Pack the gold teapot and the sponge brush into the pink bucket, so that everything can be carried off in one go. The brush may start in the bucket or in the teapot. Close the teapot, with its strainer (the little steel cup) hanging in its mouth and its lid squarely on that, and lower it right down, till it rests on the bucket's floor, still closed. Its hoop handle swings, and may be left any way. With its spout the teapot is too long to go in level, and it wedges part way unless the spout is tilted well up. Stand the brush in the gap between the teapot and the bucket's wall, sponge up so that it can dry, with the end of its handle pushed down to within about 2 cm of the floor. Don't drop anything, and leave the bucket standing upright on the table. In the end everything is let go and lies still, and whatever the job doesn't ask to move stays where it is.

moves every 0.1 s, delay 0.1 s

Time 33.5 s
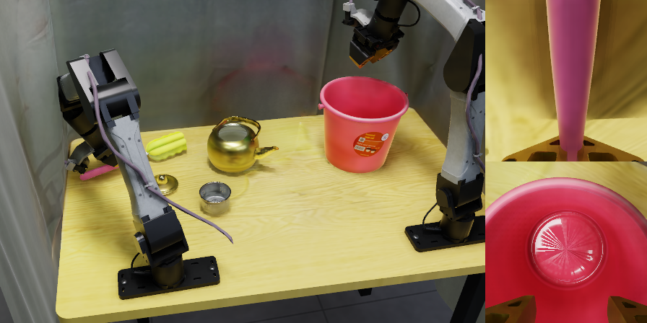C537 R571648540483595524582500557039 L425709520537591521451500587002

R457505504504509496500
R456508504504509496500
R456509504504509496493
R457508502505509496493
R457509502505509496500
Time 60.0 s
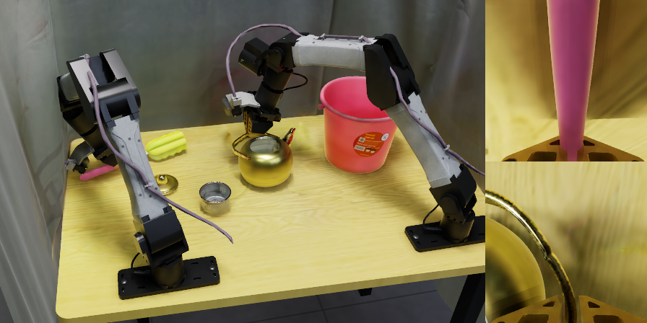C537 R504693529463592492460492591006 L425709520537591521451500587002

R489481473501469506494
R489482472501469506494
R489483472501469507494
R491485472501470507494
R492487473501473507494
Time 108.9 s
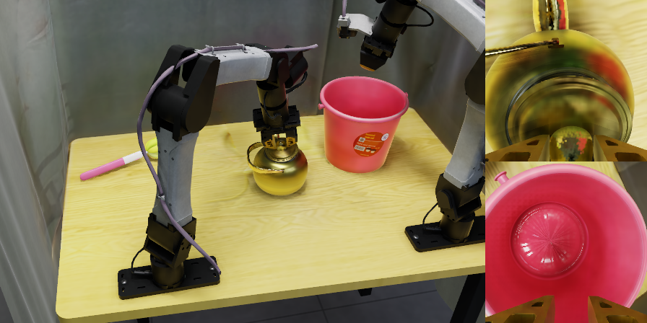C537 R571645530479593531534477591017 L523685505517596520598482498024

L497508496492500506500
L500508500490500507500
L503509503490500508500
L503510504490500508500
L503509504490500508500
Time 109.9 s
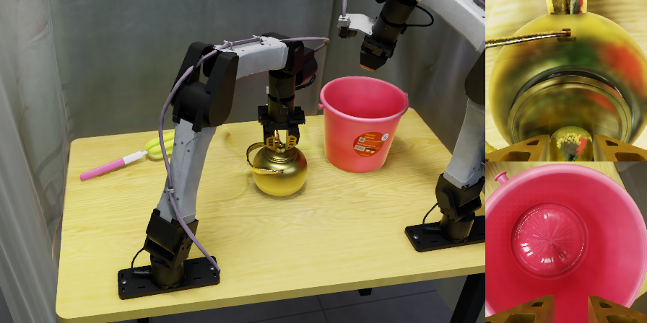C537 R571645530479593531534477591017 L523686505503600501600497500024

L502506502498500502522
L501506502498500502512
L501507501497500502500
L501507501497500502500
L501505501
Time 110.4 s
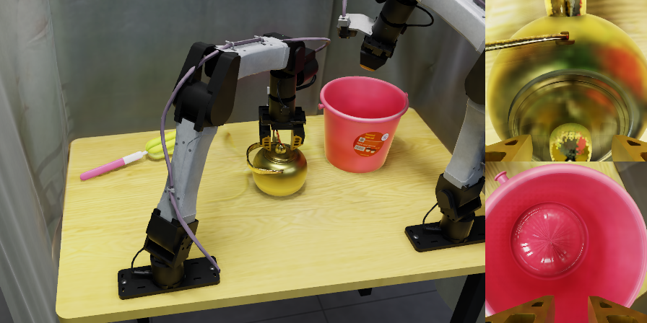C537 R571645530479593531534477591017 L523687505502600500600498500045

L500499500
L500493500
L500486501
L501482501
L501480501
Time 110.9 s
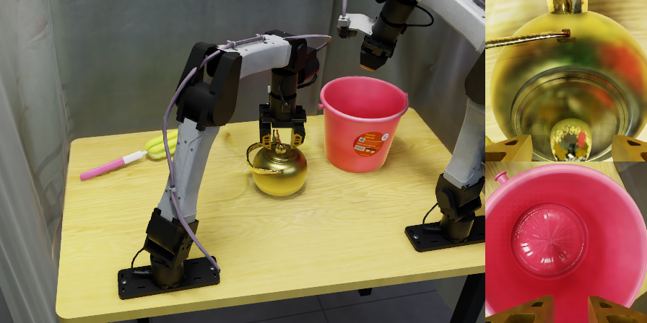C537 R571645530479593531534477591017 L523685505500600498600500501045

L501481501
L501489501
L501496502
hold
hold
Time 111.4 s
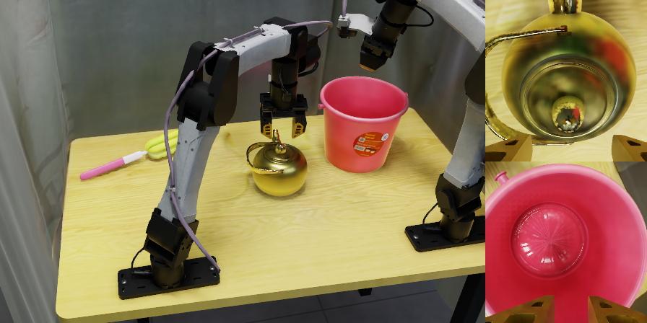C537 R571645530479593531534477591017 L523679505501600499600499501045

hold
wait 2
L499495502500504499508
L499490505501508499508
R494501498498503501500 L492484516502515499512
R489502497496506502500 L485481526502520499509
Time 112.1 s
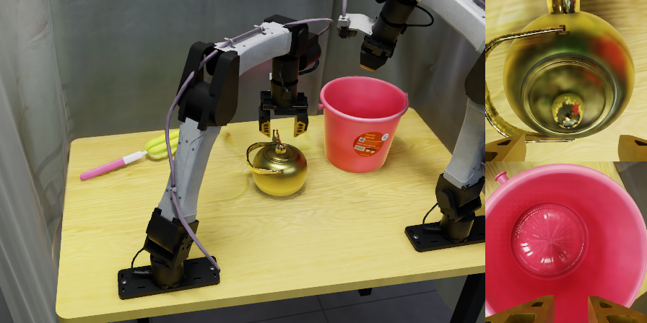C537 R571645530479593531534477591017 L523677506501600499600499497054

R490502498496507502500 L485488524502517499500
R485501496496510503500 L478496525501517500508
R481500494495513504500 L471501523500518502508
R478500493493516505500 L465503526501520502500
R484500497495514504500 L472502520501516502500
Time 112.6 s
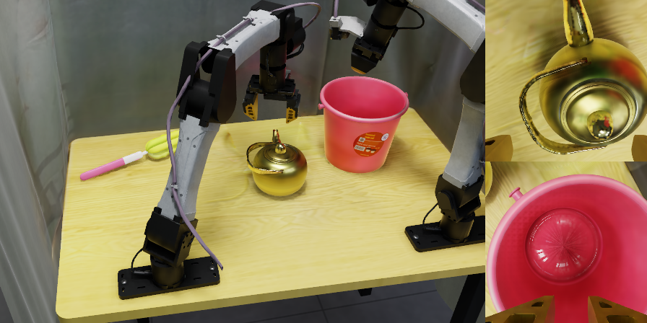C537 R565646528480594527541483589017 L516673515502600500598499478068

R484500497495515504500 L471504516501516502509
R482500495494515504500 L468508516500517502509
R477500494493516504500 L461512515499519503500
R483501496494514503500 L466512511498515503500
R482501496494515504500 L466513508497516504508
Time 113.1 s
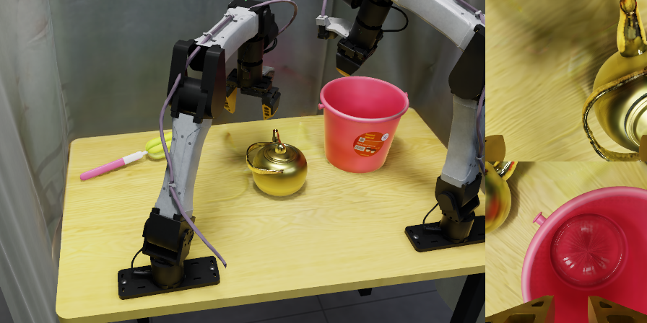C537 R558647526481595523555491583017 L503674522499600500593501462077

R481501495494516504500 L464514509497518503508
R476501493493517505500 L460517510497519504500
R482502495494514504500 L466515508497515503500
R482502495494514504500 L466515507496516503500
R480501494493515504500 L464516508495517503500
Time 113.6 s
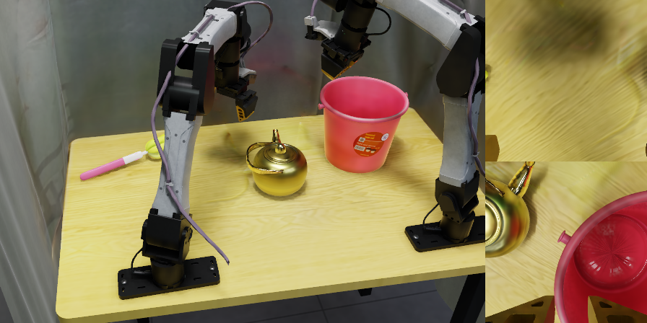C537 R551649524481596519568499573017 L489677527496600499585503448084

R476502492492516505500 L458518510495519503500
R481502494493513504500 L466515508496515503500
R481503493493514504500 L467513508496517502500
R479503493492514505500 L465513509496518502500
R475505492491516505500 L461514512496520502500
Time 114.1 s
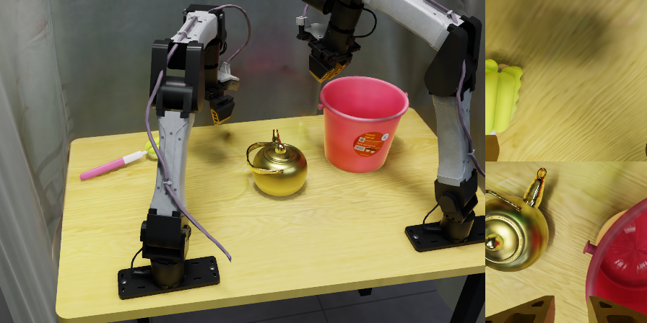C537 R544650523481597516579505561017 L476681530492600495575502434084

R481504493492513504500 L467509511498515501500
R480507494492514504505 L467508512498517501500
R478508494491516504505 L466510514497519501500
R477509494491516504500 L467512514497519501500
R474515494488519504500 L469515511496516501500
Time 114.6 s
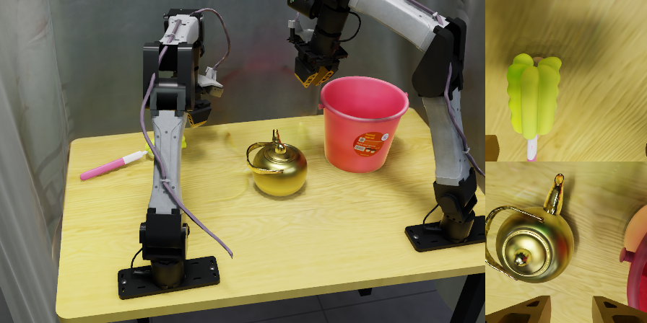C537 R537653521480597510588513547022 L462686535490599492561500421084

R472517494487521504500 L475513508497515501500
R469520495485524504500 L485508505498511501500
R467522495485525505500 L491503503499508500500
R466522496485526505500 L495501503501505500500
R467521495484526504500 L496500503501503499500
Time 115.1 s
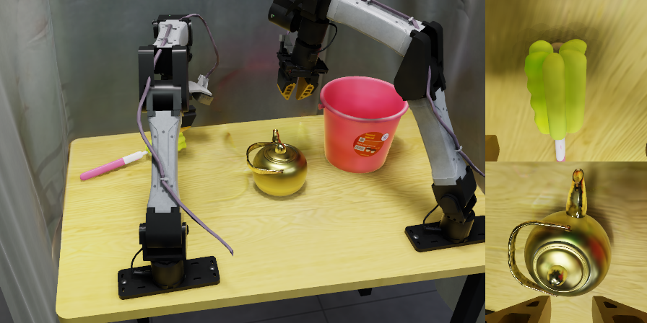C537 R527662520479598501596520520022 L455690536487599489551497414084

R467521495483525503500 L496501501
R467521495483525503500 L496501501
R468522494484525502500 L497501501
R470520493485524502500
R477514494488519502500
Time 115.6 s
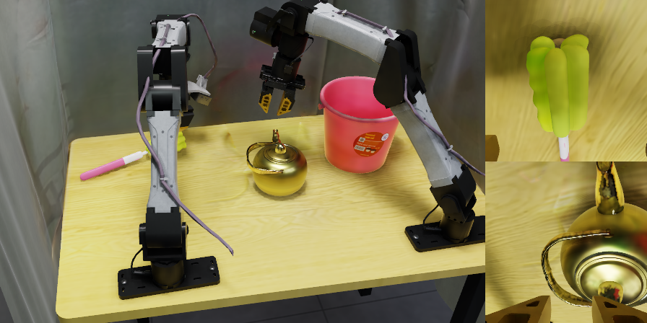C537 R517672520476597490597522487022 L454690537487599489549497413084

R481511494489517502500
R483509494490515502500
R484510494490513501500
R486511494491511500500
R488509495493508500500
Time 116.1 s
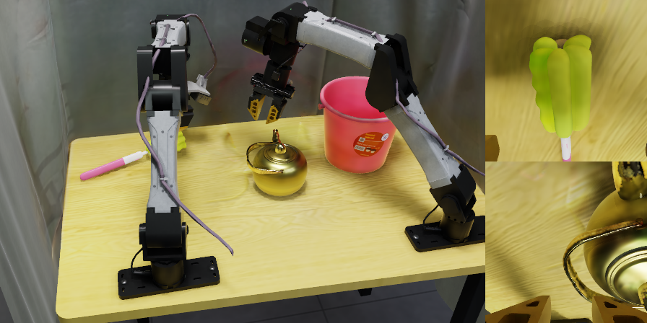C537 R511677519473595484592520466022 L454690537487599490548498413084

R489507495494508501500
R488506495494508502500
R490508494493508501500
R492511492492508499500
R494512492493507498500
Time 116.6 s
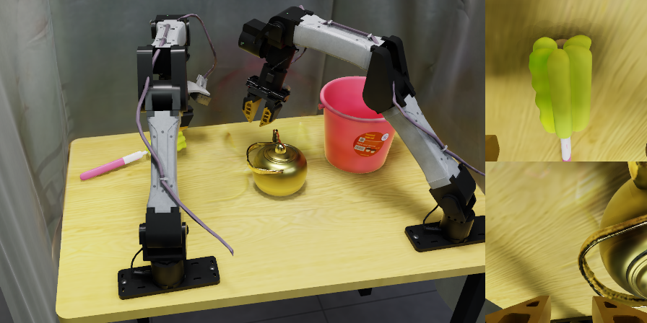C537 R508678519469593482587520456022 L454690537487599490548497413084

R495512493494505498500
R497512493495503498500
R498511494496501498500
R499510494496501498500
R498509494497500498500
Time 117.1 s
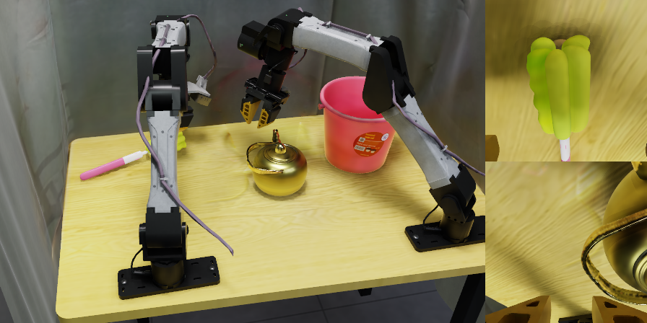C537 R507679518468593481585519451022 L454690537487599489548497413084

R499509495497500498500
R499507497
R500503499
hold
hold
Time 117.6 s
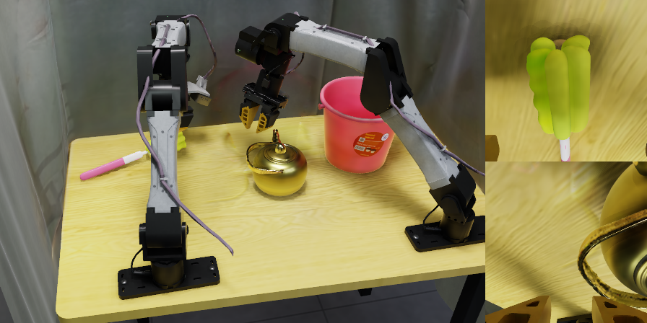C537 R507681517470593478585516451022 L454690537487599489548497413084

hold
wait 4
R499498501
R499498501
R499501500500500500500 L498503501
R499504499500500499500 L496508501
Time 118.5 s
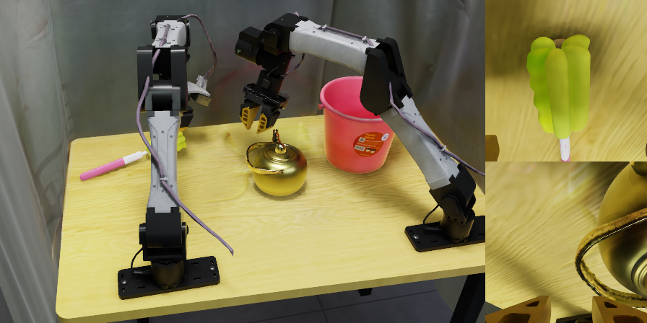C537 R507681517471593477586515450022 L454690537487599489549497413084

R498511498499499497500 L492519501
R497516496499499496500 L489527500
R495518495499499496500 L491531497
R495516495499500497500 L493530496
R496514497 L496524495
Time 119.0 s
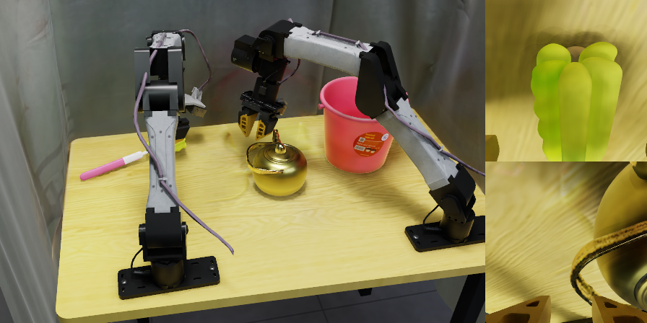C537 R506686515475593475587510451022 L451701537487599490551498414084

R496512499 L497519496
R499513498 L498512498
R501512496 L498507499
R501510496 L499503500
R501506497
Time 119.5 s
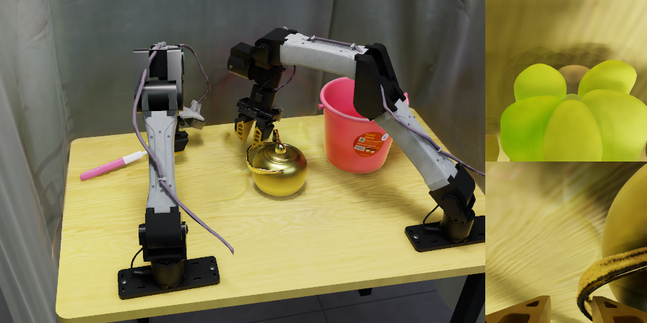C537 R504690515474593475586510451022 L450709536487599489550497414084

R501505498 L500500500500502501460
R502505498 L500499500500502501460
R502506498501500499495 L500499500500501501460
R502505498501500499495 L500498500500501501460
R501504499501500499492 L500498500500501501460
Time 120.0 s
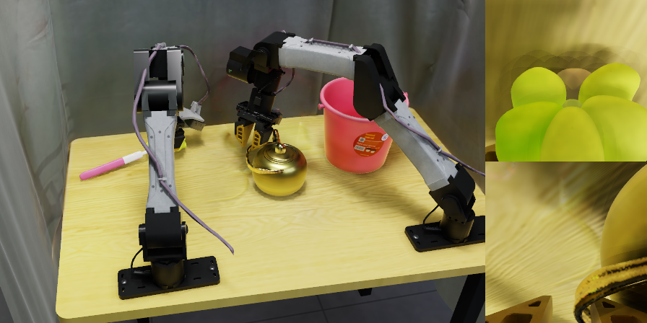C537 R504692514475593474587509451019 L450709536487599489550497413043

R500503499502500500494 L499498500500501501460
R500504499502500500495 L499498500500500500460
R501504499
R502502500 L500495501
R501502500 L500491502
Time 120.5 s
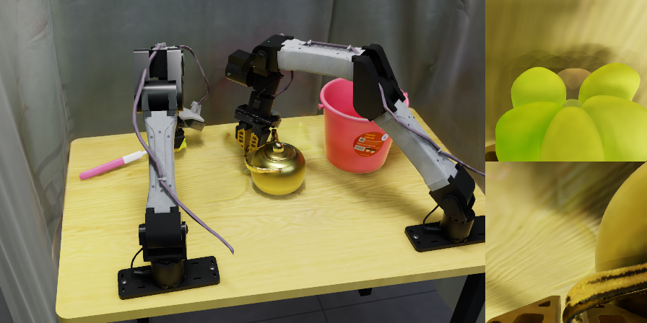C537 R504694513475593474587509451010 L450709536487599489549497413043

R501502500 L500481502
R501502500 L500471502
R502502500502500500489 L500465504504500501490
R502502500502500500489 L500465505505500501490
R503502500502500499493 L500466504505500501490
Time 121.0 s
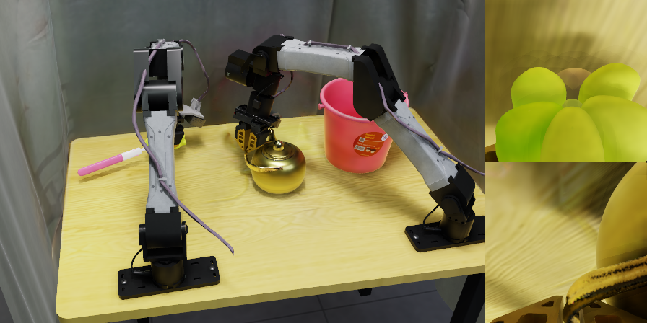C537 R503694513474593474586510450007 L450704534487598486549494413043

R503502500502500499493 L500470504505500500490
R502502501501500499493 L499474504505499500490
R502502501 L500477504504499500490
R502502501 L500478504504500500490
R502502501 L500478504504500500490
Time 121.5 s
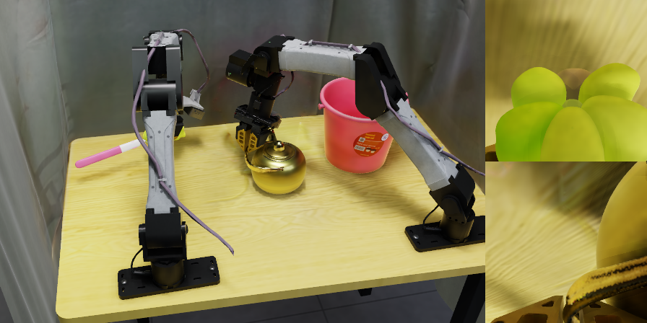C537 R503694513474593474586511451007 L450698533487598486549494413043

R502502501 L500478504504500501490
R502502501 L500477505505500501490
R502502501 L500480505505499500490
R502502501 L499483505504499500490
R502502501 L499485505504499500490
